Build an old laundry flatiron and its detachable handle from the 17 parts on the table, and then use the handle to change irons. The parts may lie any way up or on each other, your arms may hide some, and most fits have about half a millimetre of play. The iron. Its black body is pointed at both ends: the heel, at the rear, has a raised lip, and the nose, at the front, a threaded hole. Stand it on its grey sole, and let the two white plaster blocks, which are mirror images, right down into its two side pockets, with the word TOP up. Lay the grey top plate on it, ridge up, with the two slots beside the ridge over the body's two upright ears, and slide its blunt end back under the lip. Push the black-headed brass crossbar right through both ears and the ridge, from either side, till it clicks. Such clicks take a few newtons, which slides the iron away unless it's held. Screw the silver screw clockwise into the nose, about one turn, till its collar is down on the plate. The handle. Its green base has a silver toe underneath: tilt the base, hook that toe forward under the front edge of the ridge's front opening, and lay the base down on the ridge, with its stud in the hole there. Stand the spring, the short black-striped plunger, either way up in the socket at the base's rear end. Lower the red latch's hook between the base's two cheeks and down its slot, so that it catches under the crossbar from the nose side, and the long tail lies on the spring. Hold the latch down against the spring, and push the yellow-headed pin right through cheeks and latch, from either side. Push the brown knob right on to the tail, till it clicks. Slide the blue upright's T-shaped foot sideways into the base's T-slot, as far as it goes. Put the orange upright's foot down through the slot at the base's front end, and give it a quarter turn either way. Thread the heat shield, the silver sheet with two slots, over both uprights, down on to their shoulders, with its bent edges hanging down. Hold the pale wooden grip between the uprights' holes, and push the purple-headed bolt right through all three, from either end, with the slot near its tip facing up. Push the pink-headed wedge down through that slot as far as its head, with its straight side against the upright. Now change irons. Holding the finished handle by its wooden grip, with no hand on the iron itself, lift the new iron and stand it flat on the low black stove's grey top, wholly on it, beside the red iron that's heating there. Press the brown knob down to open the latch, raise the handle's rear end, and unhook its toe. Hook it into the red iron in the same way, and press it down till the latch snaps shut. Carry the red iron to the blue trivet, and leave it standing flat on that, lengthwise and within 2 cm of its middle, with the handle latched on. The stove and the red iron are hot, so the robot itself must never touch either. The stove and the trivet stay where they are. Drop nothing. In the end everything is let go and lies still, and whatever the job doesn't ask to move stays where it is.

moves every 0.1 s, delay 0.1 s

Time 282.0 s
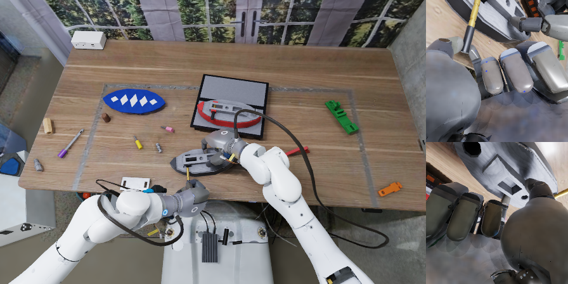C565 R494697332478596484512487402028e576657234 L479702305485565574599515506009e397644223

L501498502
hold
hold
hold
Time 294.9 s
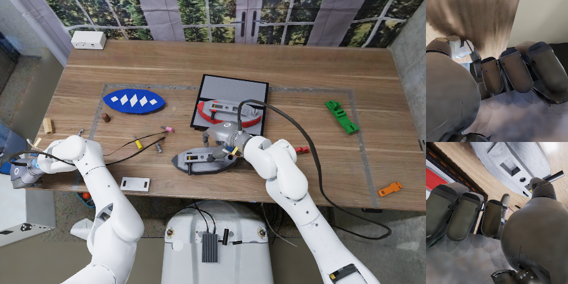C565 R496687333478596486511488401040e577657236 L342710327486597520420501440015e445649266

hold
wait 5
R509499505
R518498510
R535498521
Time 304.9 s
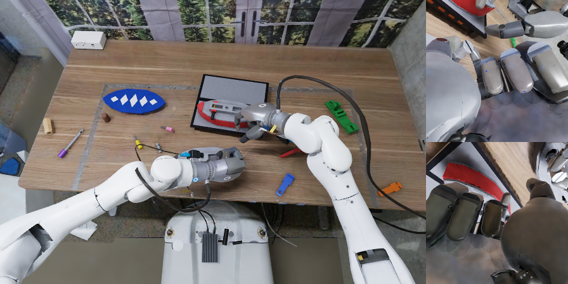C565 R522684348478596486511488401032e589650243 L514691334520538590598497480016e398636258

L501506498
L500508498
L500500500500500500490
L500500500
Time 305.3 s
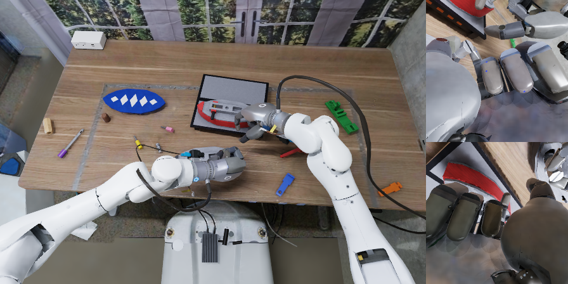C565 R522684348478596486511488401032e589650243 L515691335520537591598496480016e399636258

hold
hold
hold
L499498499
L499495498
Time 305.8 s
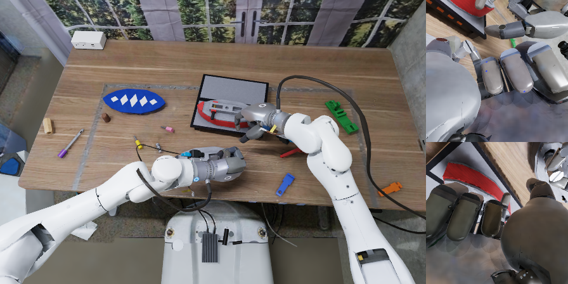C565 R522684348478596486511488401032e589650243 L515691335520537591598496480016e399636258

L498492498
L498491498
L498495499
L499497500
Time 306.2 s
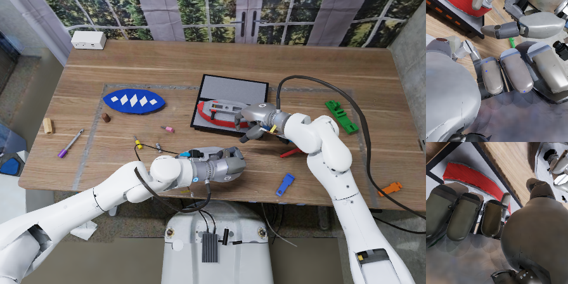C565 R522684348478596486511488401032e589650243 L514689334520538590598496480016e398635257

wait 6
L500502501
L501504502
L501505502
L502504500
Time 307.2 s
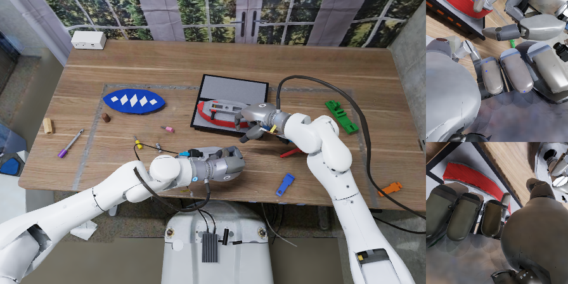C565 R522684348478596486511488401032e589650243 L514689335519537591598496480016e398635257

L502504499
L502505499
L502505498
L502506498
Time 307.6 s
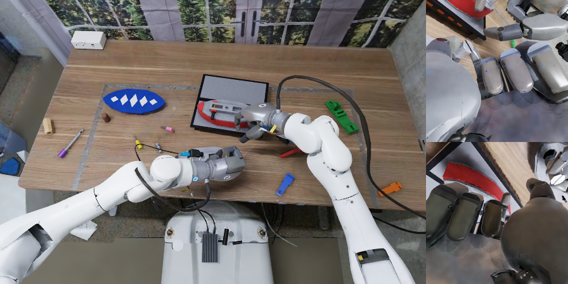C565 R522684348478596486511488401032e589650243 L514690335520537591598496480016e398635258

L501506498
L501507498
L501508498
L500510497
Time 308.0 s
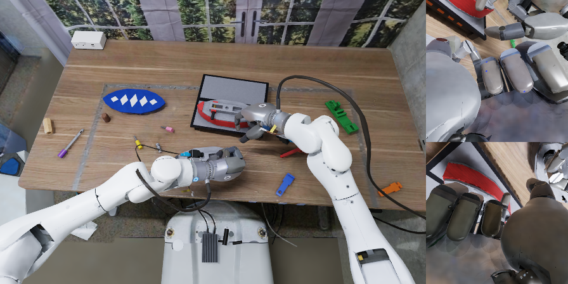C565 R522684348478596486511488401032e589650243 L514691335520537591598496480016e399636257

L500512497
L500500500500500500490
L500500500
hold
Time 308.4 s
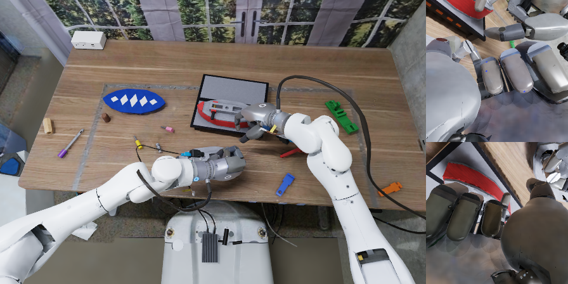C565 R522684348478596486511488401032e589650243 L515691336520536591598495480016e399636257

hold
hold
L500498499
L499496498
L499493497
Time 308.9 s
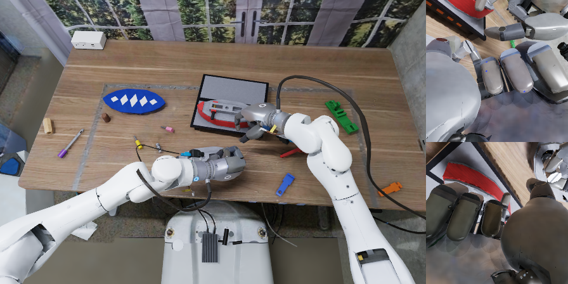C565 R522684348478596486511488401032e589650243 L515691336520536591598496480016e399636257

L499492497
L500494498
L500498499
hold
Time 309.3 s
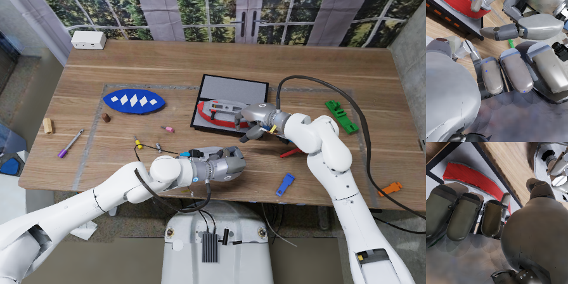C565 R522684348478596486511488401032e589650243 L515689335520536591598496480016e398635257

hold
L501501501499500500490
L502503501
L502503501
L502503500
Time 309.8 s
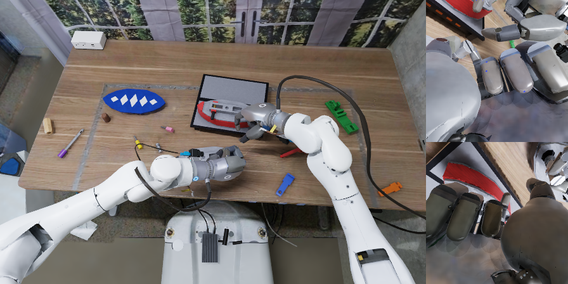C565 R522684348478596486511488401032e589650243 L514689335520537591598496481016e398635258

L502503500
L502503499
L502504498
L502504498
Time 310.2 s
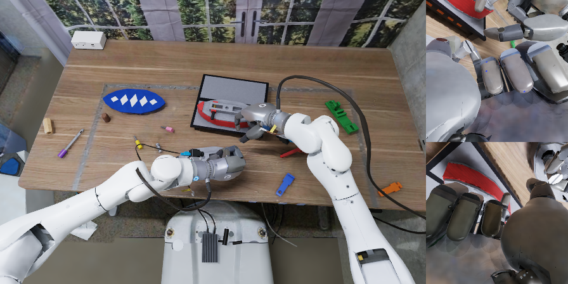C565 R522684348478596486511488401032e589650243 L514690336519537591598496481016e399636258

L502505498
L502505498
L501507498
L501508498
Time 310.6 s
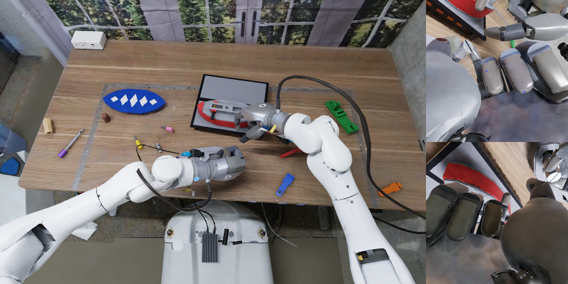C565 R522684348478596486511488401032e589650243 L515691336520536591598495480016e399636258

L501511497
L500500500500500500490
L500500500
hold
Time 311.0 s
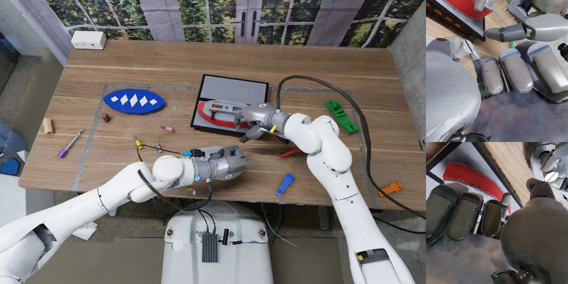C565 R522684348478596486511488401032e589650243 L515691336520536591598495480016e400637258

hold
L500497499
L500493498
L500491497
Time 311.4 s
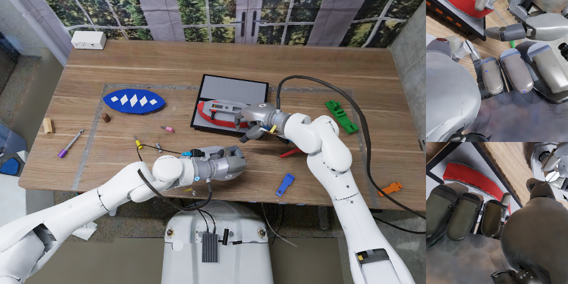C565 R522684348478596486511488401032e589650243 L515691336520536591598495480016e400636258

L500490498
L500494498
L500497500
hold
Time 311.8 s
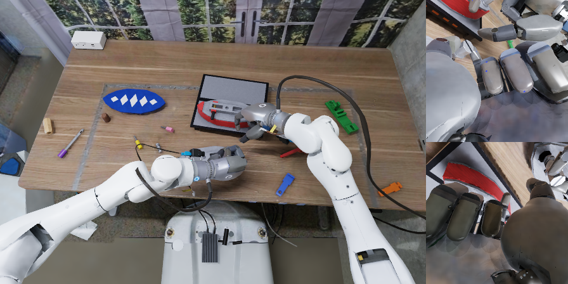C565 R522684348478596486511488401032e589650243 L515688335520536591598495480016e399636258

hold
L500501501499500500490
L500502503
L501503504
L503503503
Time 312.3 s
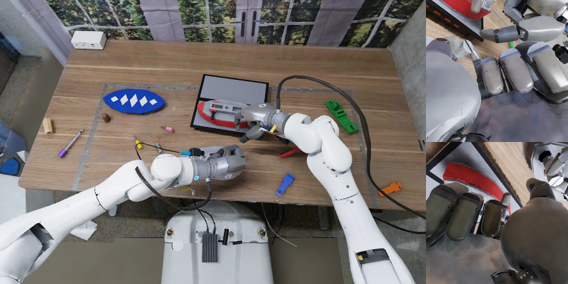C565 R522684348478596486511488401032e589650243 L515689336520537591598495481016e399636258

L503503501
L502503500
L501503499
L502503499
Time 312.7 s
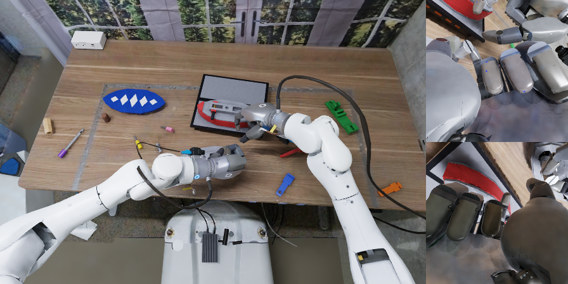C565 R522684348478596486511488401032e589650243 L515690337520537591598495481016e400636258

L502504498
L502505498
L502505498
L502505498
